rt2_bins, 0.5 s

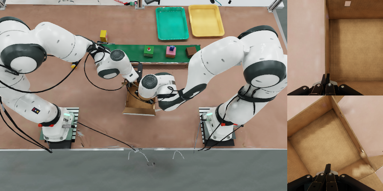R 97 -26 108, 8 6 -99, -57 -82 -10, 0. L 232 43 78, 1 -18 -98, -100 7 -2, 4. Camera -224 -12 1124, 33 -2 -95, -1 -100 1

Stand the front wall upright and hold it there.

0 125 115 146 128 131 185 140 128 128 128 128 128 128 255
